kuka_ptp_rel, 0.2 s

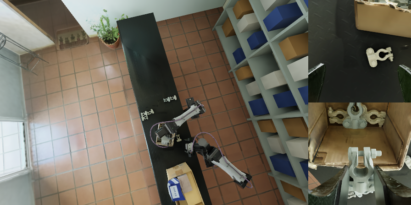R joints 19 103 101 -80 -10 -47, 316 -113 192, 8 21 -98, 93 -38 -1, 28. L joints -58 52 43 -36 -35 -29, 201 66 181, 80 -20 -57, -24 -97 -1, 87. Camera 411 -145 1331, -4 -17 -98, -97 25 0

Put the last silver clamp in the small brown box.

R: PTP_REL {A1 0.74, A2 0.04, A3 -0.59, A4 0.92, A5 0.02, A6 0.62}
R: GRIP(0.0)
